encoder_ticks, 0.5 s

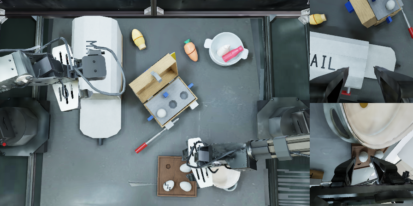R joints 14 8 38 27 30 165, -143 -116 31, -30 20 -93, -95 -17 27, 45. L joints 23 -19 22 -4 70 13, 113 177 239, 4 -29 -96, -98 -18 1, 41. Camera -8 0 851, 11 -1 -99, 0 -100 1
2204,2144,2476,2357,2387,3923,45,2314,1830,2296,1997,2849,2193,41

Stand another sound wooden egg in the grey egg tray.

2206,2145,2474,2356,2391,3928,45,2314,1830,2296,1997,2849,2193,42
